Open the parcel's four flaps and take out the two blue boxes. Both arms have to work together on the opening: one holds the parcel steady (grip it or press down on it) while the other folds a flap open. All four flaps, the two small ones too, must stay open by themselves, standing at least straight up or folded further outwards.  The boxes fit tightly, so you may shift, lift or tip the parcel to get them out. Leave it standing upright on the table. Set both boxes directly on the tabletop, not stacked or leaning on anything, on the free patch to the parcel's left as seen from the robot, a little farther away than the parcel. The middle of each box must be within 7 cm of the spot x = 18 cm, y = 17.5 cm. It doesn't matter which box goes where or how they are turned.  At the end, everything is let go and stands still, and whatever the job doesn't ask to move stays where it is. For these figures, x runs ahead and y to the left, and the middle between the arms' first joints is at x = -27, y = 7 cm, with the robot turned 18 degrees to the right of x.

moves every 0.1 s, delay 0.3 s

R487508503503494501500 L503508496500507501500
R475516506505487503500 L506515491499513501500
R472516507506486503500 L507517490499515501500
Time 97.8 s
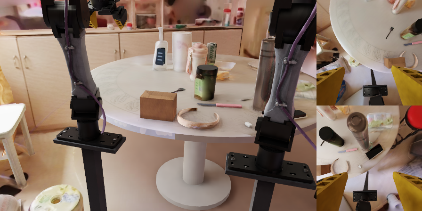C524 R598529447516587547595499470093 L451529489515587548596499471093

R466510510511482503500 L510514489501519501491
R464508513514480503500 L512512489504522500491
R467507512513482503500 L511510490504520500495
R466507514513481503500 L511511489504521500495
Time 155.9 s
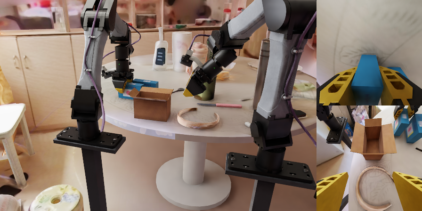C524 R520577458431571512522504598092 L457601514500600492536507593035

R501494504 L501484511508499500500
R501494504 L500484510508499500500
R501494504 L500484510507499500500
R501494504 L500484509507499500500
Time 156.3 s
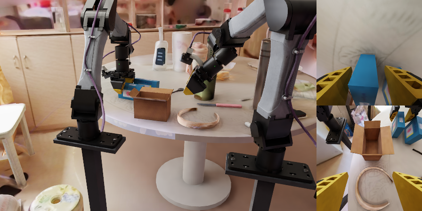C524 R520576458431571513522503598092 L457601515500600493536506593063

R501494504 L500485509507499500500
R501495503 L499471509507499500500
R501497502 L498456510507499500500
L497448510507499500500
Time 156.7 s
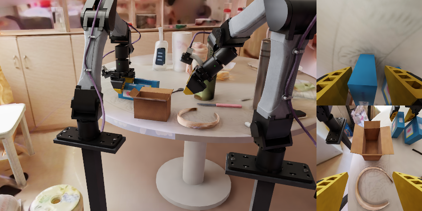C524 R520576458431571514522503597092 L458601515500600494536505593063

L497442508507499500500
L496445502504499500500
L496452497
L496461496
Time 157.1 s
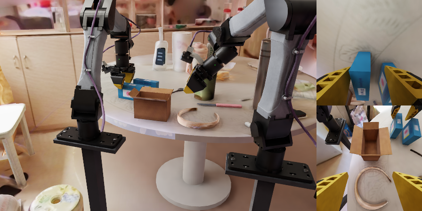C524 R520575459431571515523502597092 L458594518501600498536502593063

L496466495
L496468495
L497468497
L497470498
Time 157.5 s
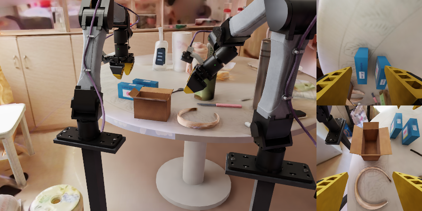C524 R520575459431571515523502597092 L457584519501600499535501594063

L497472498
L497473498501500500500
L497473499
L497477499
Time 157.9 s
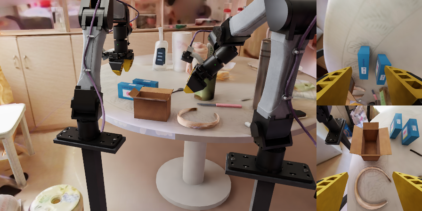C524 R520575459431571515523502597092 L457580519501600498535501594063

L499484497
L500489496501500501500
L500490497
L500490498
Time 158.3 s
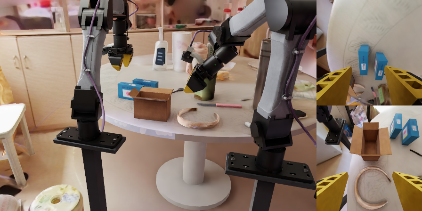C524 R520575459431571515523502597092 L457575519501600499535500594063

L500490498
L500490498
L500490498
L500491498
L500491499
L499492499
L499493499
L499493500
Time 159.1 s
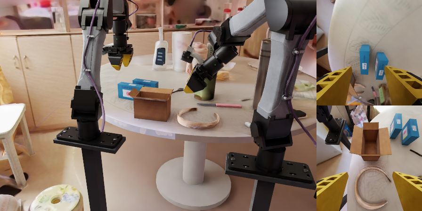C524 R520575459431571515522502597092 L456575519501600499535501594063

L499494500
L499493500
L499493500
L499493500
L499494500
L500494500
L500494500
L499494500
L499494500
L499494500
L499493500
L499494500
L499494500
L499494500
L500493500
L500494500
L499494500
L499495500
L499496500
L500496500
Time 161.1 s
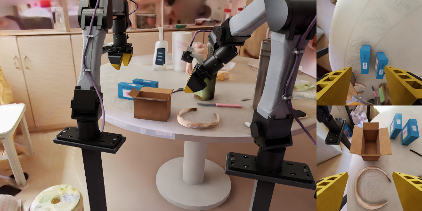C524 R520575459431571515522502597092 L456574518501600499535500594063

L500496500
L500496500
L499496500
L499496500
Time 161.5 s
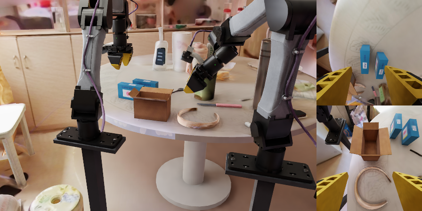C524 R520575459431571515522502597092 L456574518501600499535500594063

L500496500
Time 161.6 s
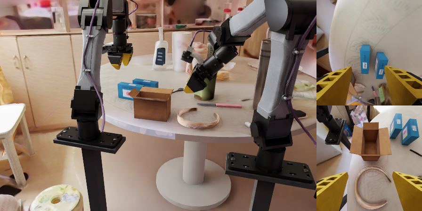C524 R520575459431571515522502597092 L456574518501600499535500594063

done
